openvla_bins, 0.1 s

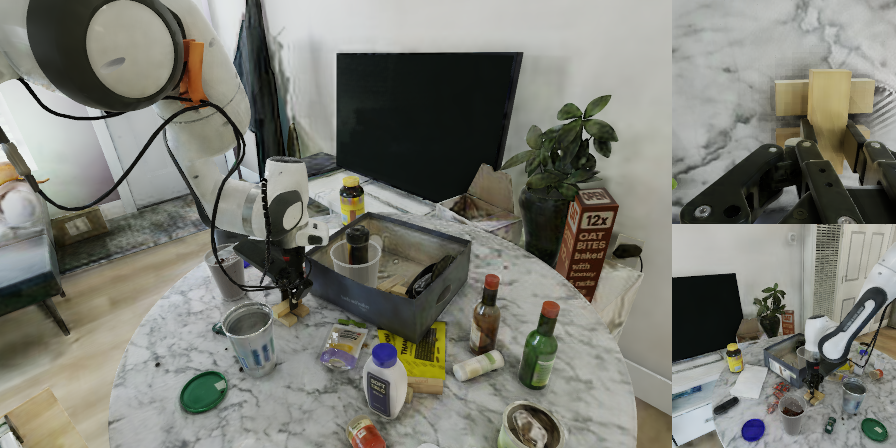R -109 183 862, -4 89 45, -72 -33 61, 25. Camera 590, -7 -88 -47

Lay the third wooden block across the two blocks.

128 128 128 128 128 128 1
